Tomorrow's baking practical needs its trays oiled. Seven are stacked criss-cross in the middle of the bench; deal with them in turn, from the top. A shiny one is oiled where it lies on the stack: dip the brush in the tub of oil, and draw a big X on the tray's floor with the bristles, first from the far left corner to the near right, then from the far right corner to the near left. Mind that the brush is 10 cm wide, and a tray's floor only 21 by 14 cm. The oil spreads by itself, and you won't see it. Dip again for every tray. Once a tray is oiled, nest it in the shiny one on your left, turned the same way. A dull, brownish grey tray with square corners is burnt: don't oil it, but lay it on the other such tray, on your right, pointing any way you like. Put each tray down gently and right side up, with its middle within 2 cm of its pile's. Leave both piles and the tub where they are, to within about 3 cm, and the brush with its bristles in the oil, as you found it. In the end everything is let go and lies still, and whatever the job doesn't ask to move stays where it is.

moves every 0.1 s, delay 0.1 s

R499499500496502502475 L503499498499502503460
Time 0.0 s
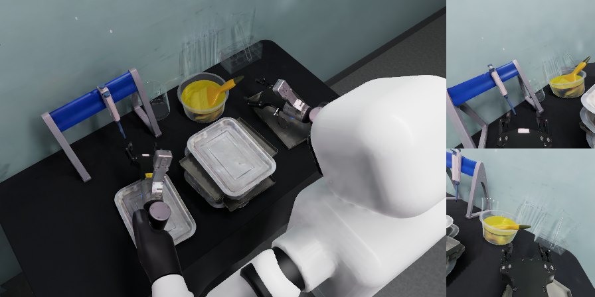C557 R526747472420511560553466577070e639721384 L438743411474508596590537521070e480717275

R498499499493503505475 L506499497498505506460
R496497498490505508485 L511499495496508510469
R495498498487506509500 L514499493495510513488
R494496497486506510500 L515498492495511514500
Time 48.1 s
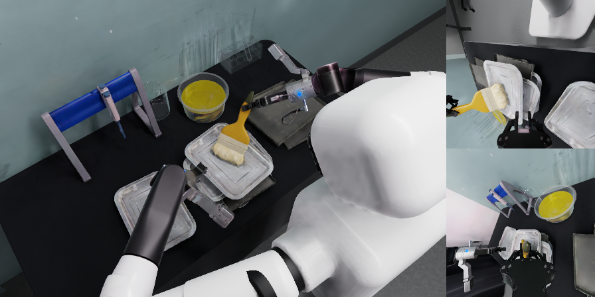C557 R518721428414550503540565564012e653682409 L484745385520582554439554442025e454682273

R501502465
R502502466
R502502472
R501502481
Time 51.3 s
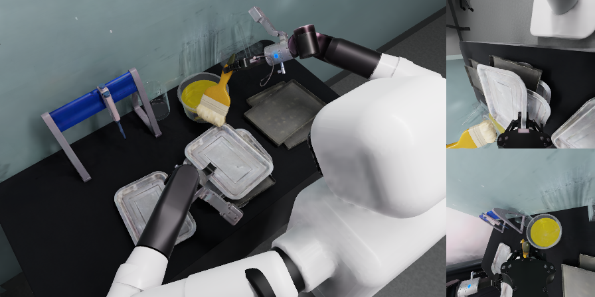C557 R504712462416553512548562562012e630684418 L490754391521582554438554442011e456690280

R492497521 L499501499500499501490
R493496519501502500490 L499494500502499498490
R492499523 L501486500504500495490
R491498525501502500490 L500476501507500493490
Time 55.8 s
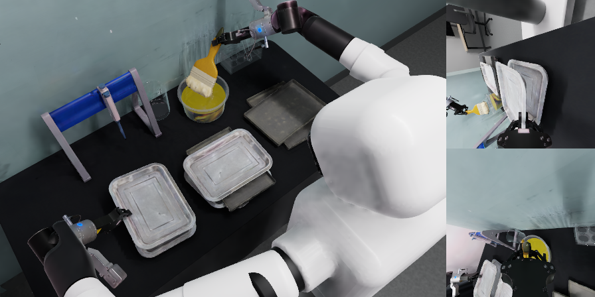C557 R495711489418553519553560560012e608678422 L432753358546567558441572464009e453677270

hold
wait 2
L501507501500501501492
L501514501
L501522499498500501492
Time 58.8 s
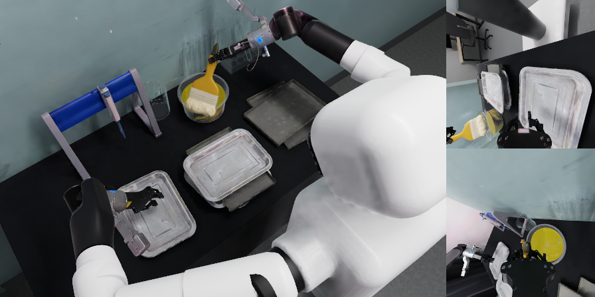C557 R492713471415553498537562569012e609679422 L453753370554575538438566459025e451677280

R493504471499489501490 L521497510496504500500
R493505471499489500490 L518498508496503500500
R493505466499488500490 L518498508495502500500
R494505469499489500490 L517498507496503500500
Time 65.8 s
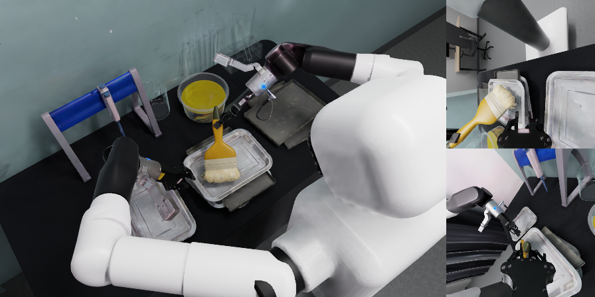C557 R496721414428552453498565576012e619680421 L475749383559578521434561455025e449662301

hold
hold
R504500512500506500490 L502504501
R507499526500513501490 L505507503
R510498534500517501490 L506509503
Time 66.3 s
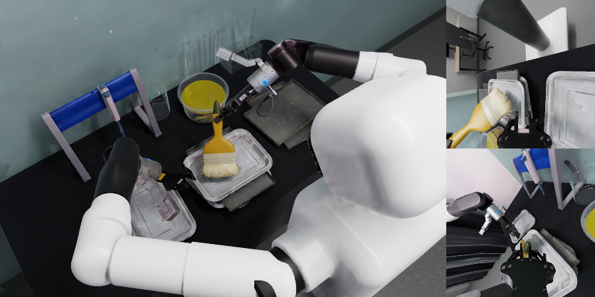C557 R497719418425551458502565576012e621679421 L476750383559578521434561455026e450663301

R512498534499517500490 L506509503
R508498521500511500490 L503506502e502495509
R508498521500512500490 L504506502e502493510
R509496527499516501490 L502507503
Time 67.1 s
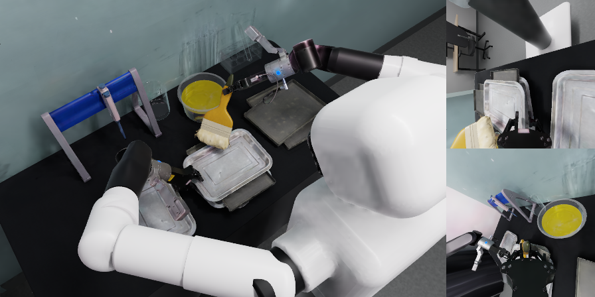C557 R504717444414551498537566565012e636680418 L482758386559578521434561455025e451664307

R509497526500518500490 L500503502500500500485
R508497524499518500490 L500502501500500500487e501494506
R506496522500518501490 L500500501500500500483e501492506
R505496522500519501490 L498500500500500501490
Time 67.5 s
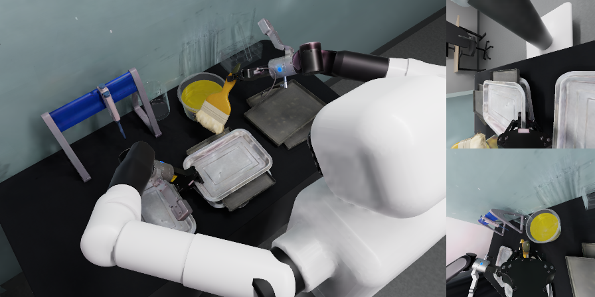C557 R508716456416550522554566552012e639681417 L483760386559578520435561455010e452664309

R503498520499518500490e494512498 L499490500501500499490
R501497518500517501490e489514499 L499481501502500498490
R499498517500518501490 L500469503504500496490
R499500516499517500490 L501461504505500494491
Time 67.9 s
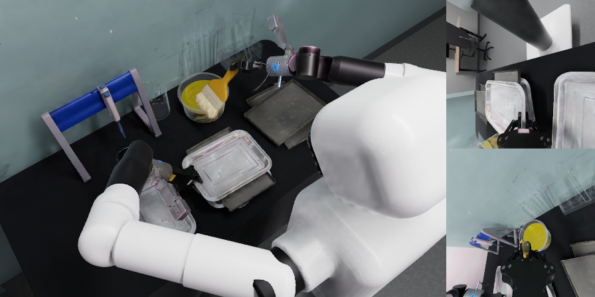C557 R510715465424550542565567537012e637684416 L482757386560578520435562455010e451662309

R496498508500509501490 L500473503504499496491
R496499510500510501490 L500474503504499496492e499485495
R498500517500516501490 L502466502504500494492e499482493
R496499509500510501490 L500473503503500497492
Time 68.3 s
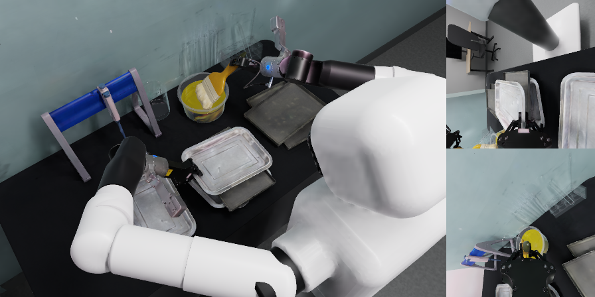C557 R510716472437551559572567519012e630687417 L483744386566571524440569459009e450657303

R494500509500511500490 L494490490502492499492
R496502518501517500490 L489499477502484499492
R493515508500509503490 L487500473502483499492
R495528500500502505490 L492497478502486498492
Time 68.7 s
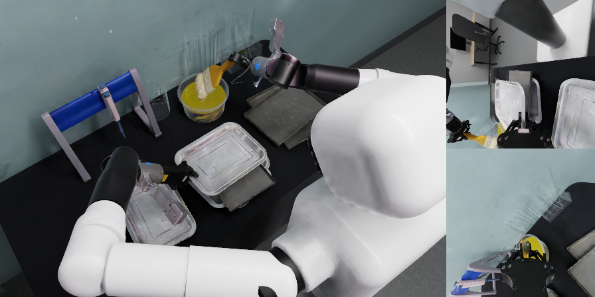C557 R509717477448550570573568506012e622690418 L479741380562570535447571453009e449654292

R502537500499501504490 L494497483502488498492
R502539499499500504490 L494498483502488499492
R502538500499500504490e503523487 L494498483502487499492e507510457
R502538500498500503490e501522487 L495498484502487498492e509511459
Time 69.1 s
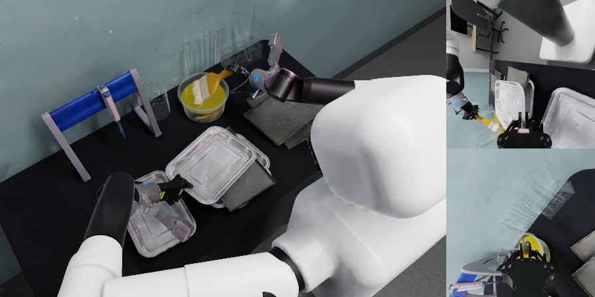C557 R508730478445546570568573505012e622696415 L476742372555569547456572446009e450655275

R501535499498500504490 L495499482503485498492
R501533499499500504490 L494500478503482499492
R502522500500501502514 L494500477502481498492
R501512500500501500506 L495500478502482498492
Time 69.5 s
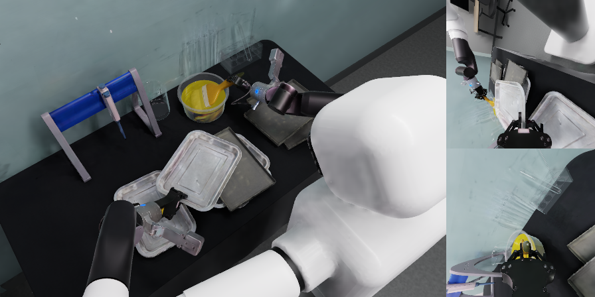C557 R509743478443544569564577504012e622703410 L473742364542567560470573439009e456659257

R499503500500500501524 L495500480503482498492
R500502500500500500519 L495502480503481498492
R504499496500500500516 L496502481503481499492
R507495492500500500506 L497502483502482499492
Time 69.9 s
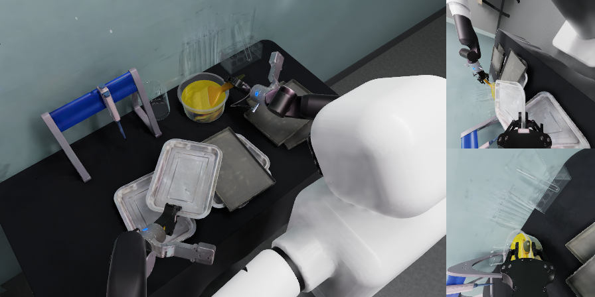C557 R508745477443544569563577503037e622703410 L469743355525565572488575436009e466661242

R514490483 L497502486502483498492e517493483
R519486478 L498503488502485498492e511490489
R518488479 L500504490502489498492
R514491484 L498507490502487499492
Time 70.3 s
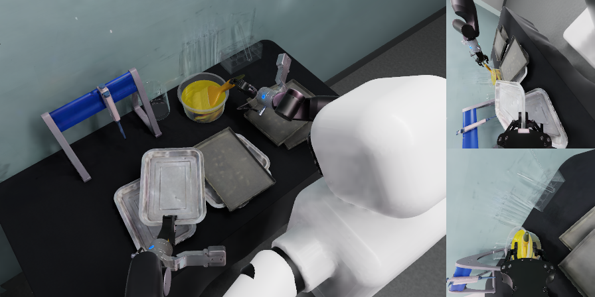C557 R514740470443544569563577503041e628702409 L467745349508563577503577436009e473659234

R512492486 L496511489502483499492
R508495492 L501508493501490498492e497492503
R503499497 L501507495501492498492e492491507
L498508496502489500492
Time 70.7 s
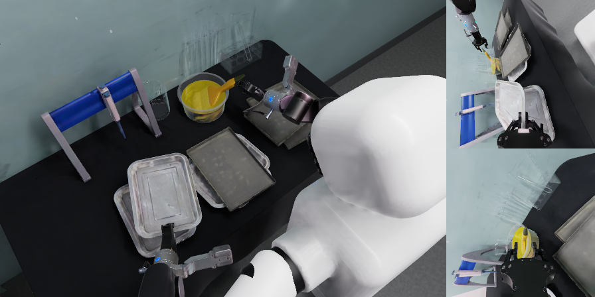C557 R518738466443544569563577503041e633701409 L464748346494562578515578440009e475657233

L500509494501489499492
L504505498501495499492
L501503500502496499492e491497509
L499504499502494499492e489496511
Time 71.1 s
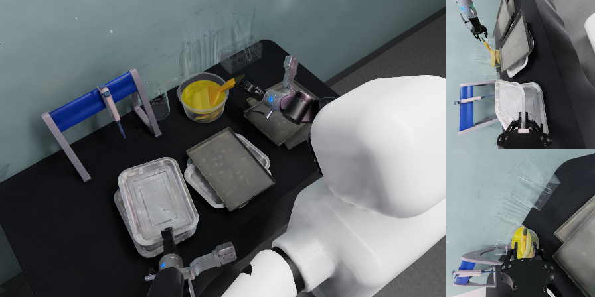C557 R518738466443544569563577503041e633701409 L463751344484561578523579443009e472657236

L500506497500493500492
L500505498500494500492
L501503500501495499492
L500504500502495499492
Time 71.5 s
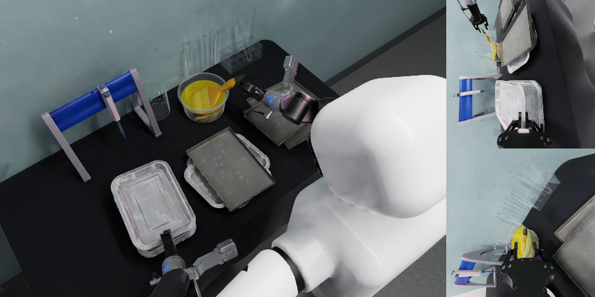C557 R518738466443544569563577503041e633701409 L462753342477560576528579446009e469656239

L501501501502497500492
hold
Le497498504
L501499502e497498504
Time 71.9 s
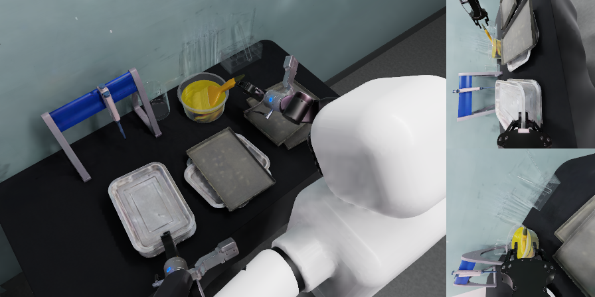C557 R518738466443544569563577503041e633701409 L462754342474560576530580448009e467657240

hold
hold
L499498502
L499498501
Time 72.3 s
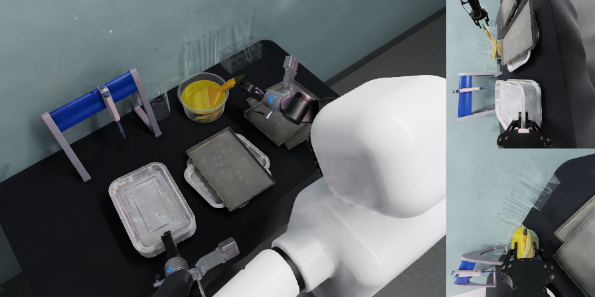C557 R518738466443544569563577503041e633701409 L462754342474559576530580448009e467657241

hold
hold
hold
hold
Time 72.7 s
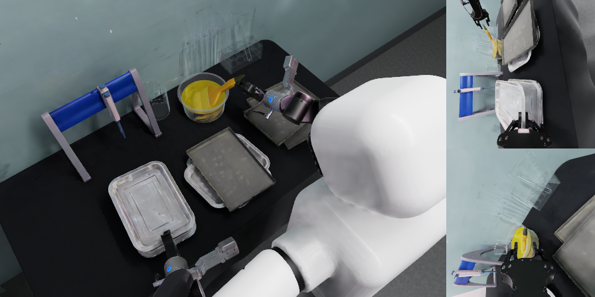C557 R518738466443544569563577503041e633701409 L462754342474559576530580448009e466657241

hold
R501502492501497496500 L498513503494500496492
R502504484502495492500 L497526506488501492492
R502505476504492488500 L496520508493502495492
R502505471505490486500 L497511506
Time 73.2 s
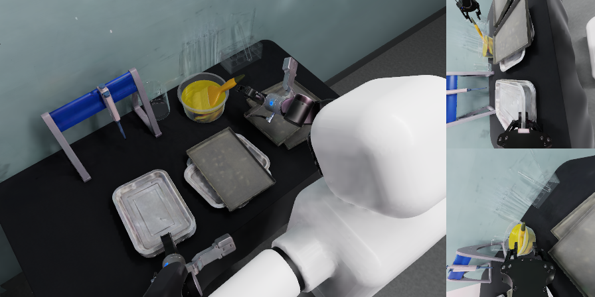C557 R519740461444547568570571508041e634700409 L462761343479568570536572440009e464658244

R503506469504490485488 L499508501500500500514
R503506469504490485488 L500506499499500500506
R502505469505490485492 L502503493
R502505469505490485500 L506502488
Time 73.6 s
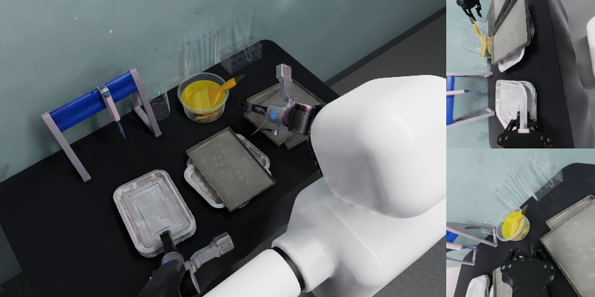C557 R521743448446556563582553523030e635697411 L461763344480568570535572440016e462659247

R501505468504490485500 L509502483
R501505468504490485500 L511502480
R500505468504489486500 L508494485
R500505467504489486500 L505485491
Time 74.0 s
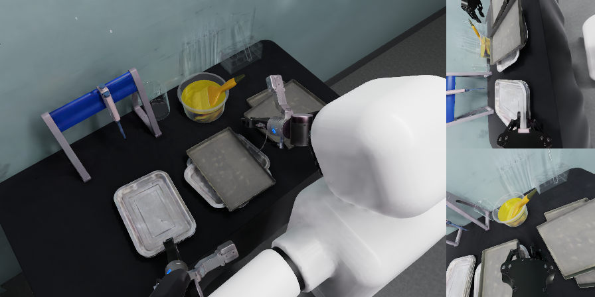C557 R522746435452564559587531537029e631695413 L464762338479569570535572440015e465657243

R501506467504490485500 L496477505e511488489
R500505470504491486500 L491476514e506491495
R498502481503493492500 L494484511
R498500487502495495500 L494490510
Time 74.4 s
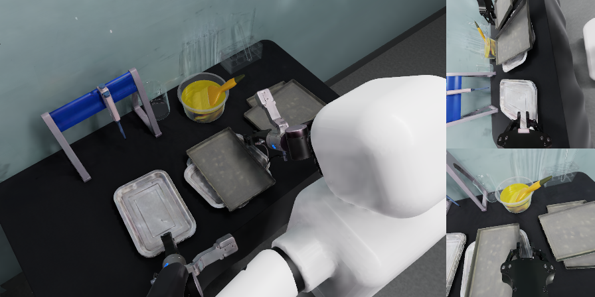C557 R524749423458570557586511550029e625695415 L463754341480569570535572440015e469654239

R500501489502496495500 L492493512
R498498491502496496500 L492492514
R498497495503497496500 L493494511
R498497497502497497500e480472511 L494495509
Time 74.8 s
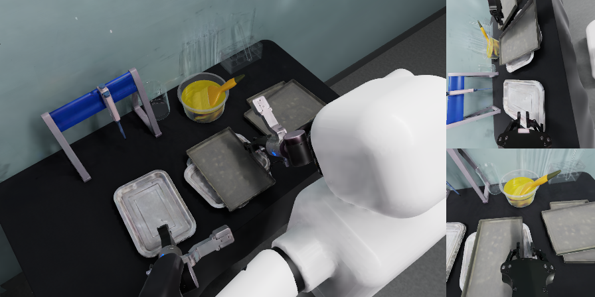C557 R524751418460573556584505554029e619687419 L461751345480569570536571440015e468655239

R497496498503497498500 L495497507
R499498497502498498500 L495498506
R500500495501498497500 L495498506
R499499497 L495498506
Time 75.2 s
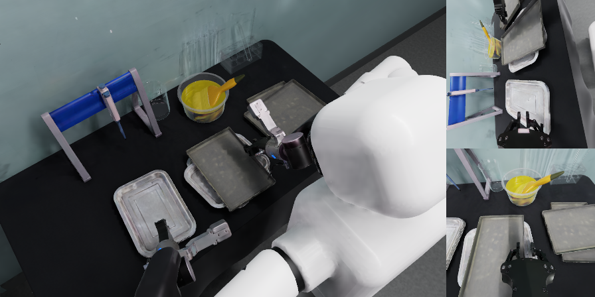C557 R524751416461573556583500556029e613679422 L459749348480569570536571440015e467655240

R499499497501498498500 L495499506
R500500498 L496500503
Re495493501 L498500501
Re496494501
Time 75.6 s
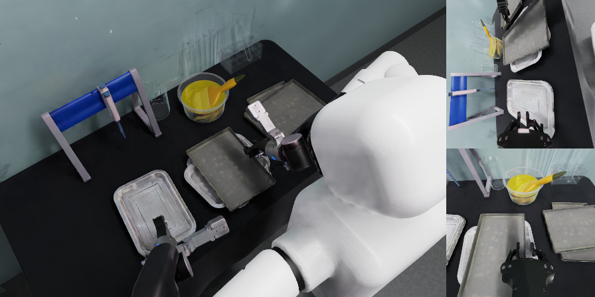C557 R524751415462574556582498558029e610676422 L458748350480569570535572440015e467656241

R498498500
hold
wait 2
R500511500500500500494
R501522500500501500494
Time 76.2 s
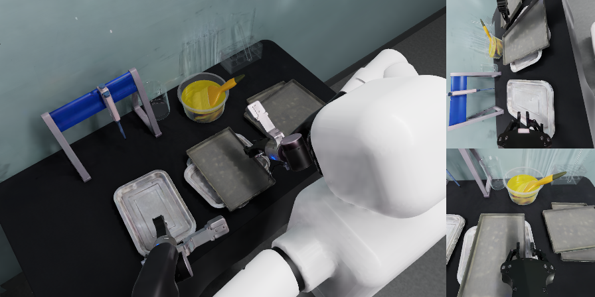C557 R524751415462573556582498558028e609675423 L458748350480569570535571440015e467656241

R503527500500501499490
R502525499500500499493e490502499
R502517500500500499488e489496500
R501508501500500499491
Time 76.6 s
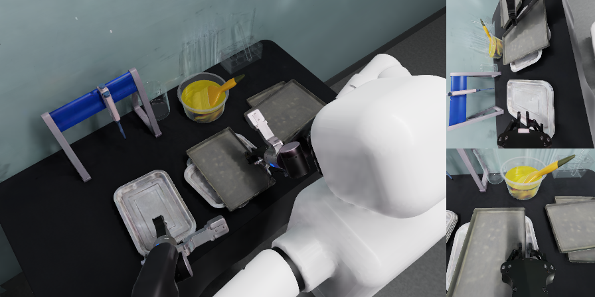C557 R525760415463574556582498557016e606678422 L458749350480569570535571440015e467656241

R499504502500500500485
R500505502500500500490
R501496501e492487502
R502488500e492479503
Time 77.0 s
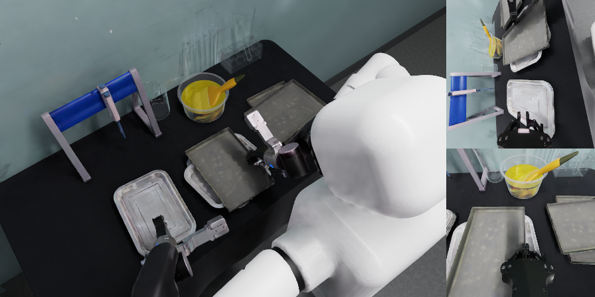C557 R524761415462574556582499557002e605676422 L458749350480569570535571440015e467656241

R501475501
R497465502
R505470513
R515477523e525472504
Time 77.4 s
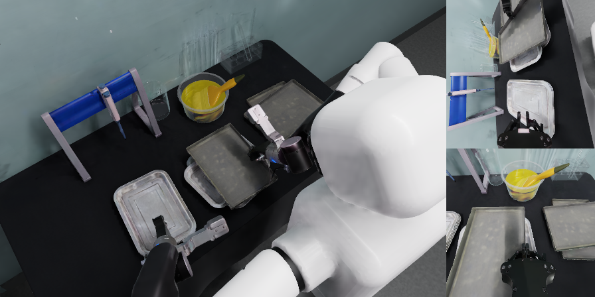C557 R526753415463575555582498558002e605668423 L458749350480569570535571440015e467656241

R522482529e531470503
R513486521
R513486520
R517486522
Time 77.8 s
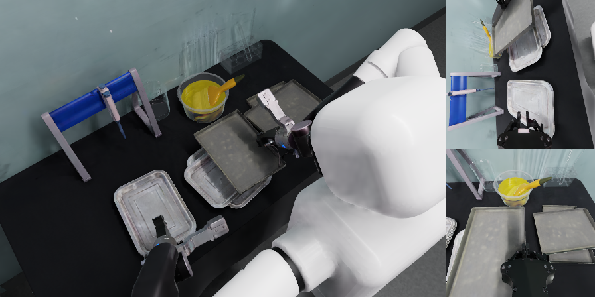C557 R532747424463575555582498558002e616659424 L458749350480569570535571440015e467656241

R522482529
R514487520
R514487520
R517486522
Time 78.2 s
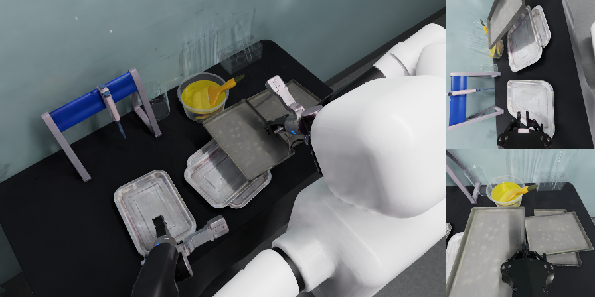C557 R539742432463575555581498558002e628655422 L458749350480569570535571440015e467656241

R522482529
R513487519
R513486520
R517485523
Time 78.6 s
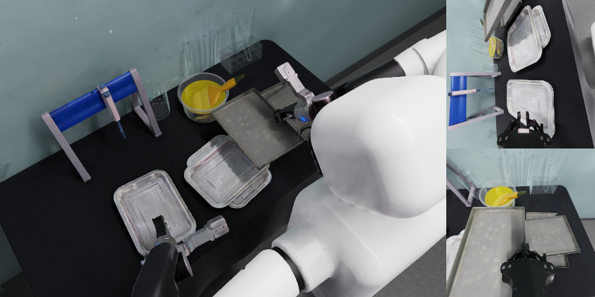C557 R546738440463575555582498558002e640653419 L458749350480569570535571440015e467656241

R522481530501502502498e539506481
R514486521501502502498e526508487
R514487521
R518487523
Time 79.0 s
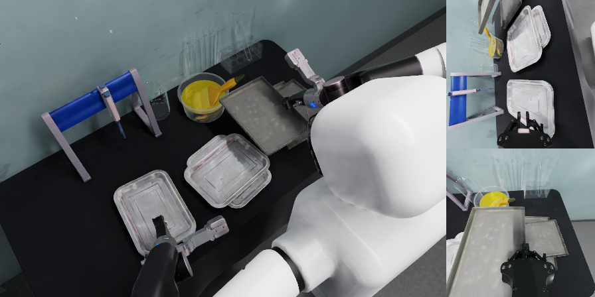C557 R552733447462575555581498558002e652654413 L458749350480569570535571440015e467656241

R522481531
R514486522
R514489522
R519491526
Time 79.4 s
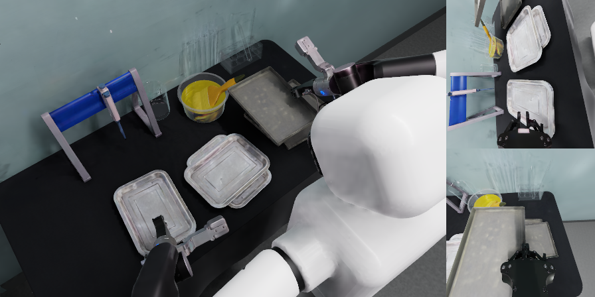C557 R559729455462575555581498558002e659655408 L458749350480569570535571440015e467656241

R525490533
R515492522
R514501520
R517509523
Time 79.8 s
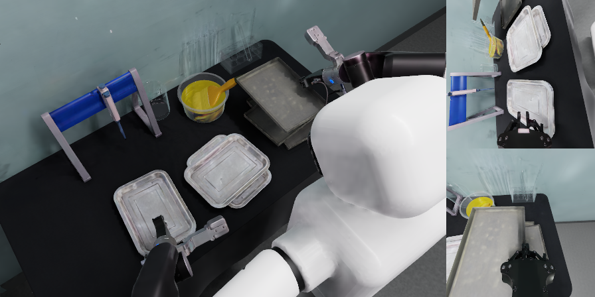C557 R566727464462574555582499558002e664657404 L458749350480569570535571440015e467656241

R525515529
R516511517
R510518510
R507529508
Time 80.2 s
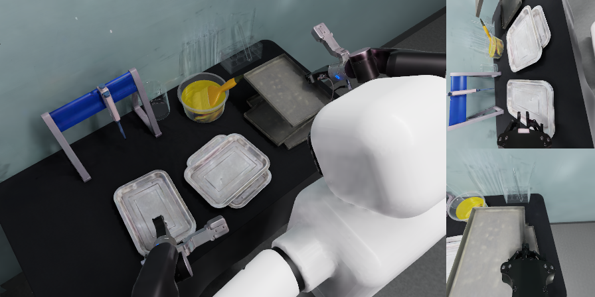C557 R572732472462574556582499557002e666658402 L458749350480569570535571440015e467656241

R510535509
R507524506
R504520504
R502519504e496506504
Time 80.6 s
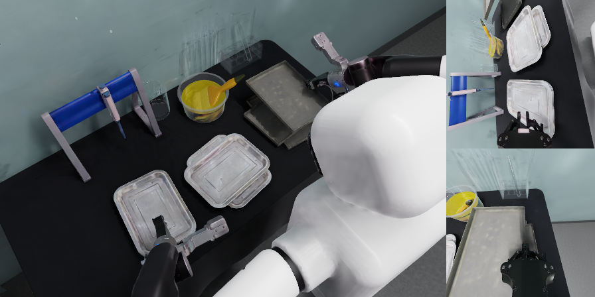C557 R575742475462574556582499557002e664659405 L458749350480569570535571440015e467656241

R503519503e496507503
R503517502
R502513502
R501509502
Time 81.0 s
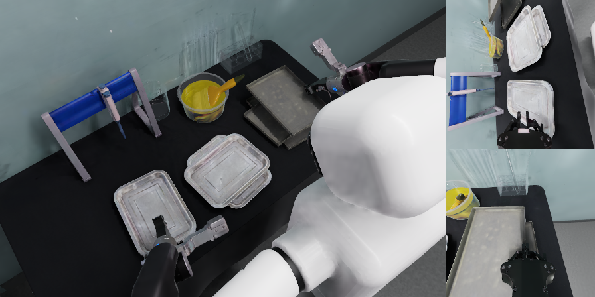C557 R576749476462574556582499557002e662660406 L458749350480569570535571440015e467656241

R501507502
R501507502
R501507502
R501507502
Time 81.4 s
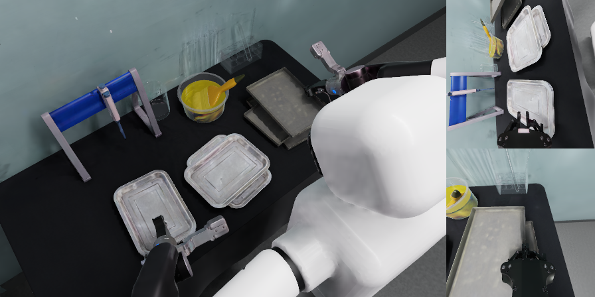C557 R576752476462574556582499557002e660661407 L458749350480569570535571440015e467656241

R501505502
R501502502
hold
hold
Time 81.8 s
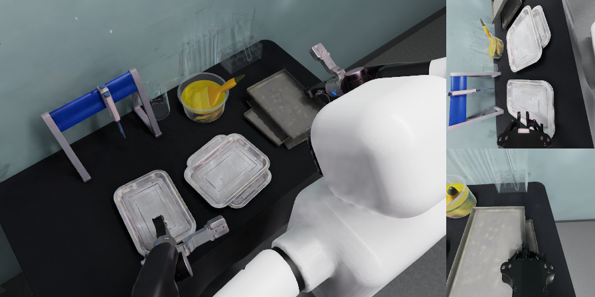C557 R576754477462574556582499557002e660661408 L458749350480569570535571440015e467656241

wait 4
R500513501499500501498 L502501503499504500512
R500526501 L504502506498508500512
R503527498 L506502511497514500508
R502520497 L508503513496517500500
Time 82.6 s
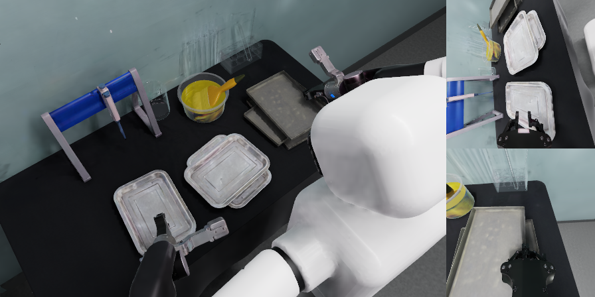C557 R576759478461573556582500557002e657662410 L460750351487571569530569435025e466657242

R501510499499500500516 L507503515496518501500
R501505499499500500516 L508503515496519501500
R501500499499501500521 L508503515496519500500
R501497499499501500511 L507503515496518500500
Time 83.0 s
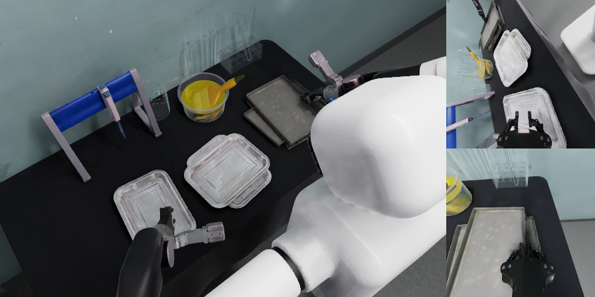C557 R576763477461574555582500557017e656663411 L464752356506576565511564424026e462659247

R501483499500500500506 L507503516496518501500
R501469499 L508503516496519501500
R485473499499504507519 L509503516496519500500
R470483498498508513519 L508503515495518500500
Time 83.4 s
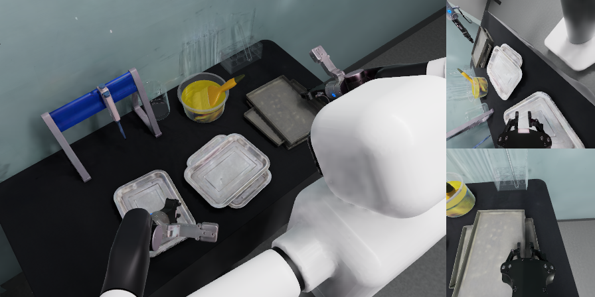C557 R575756477461574555583502556029e659662409 L468754362523580556490559420026e456662256

R479495495498504508512e496506503 L504502510498510501500
R479498492497503508500e496508503 L504501511498511501500
R474498492496507512500 L508504511495516500500
R481500493497504507500 L505501511498511500500
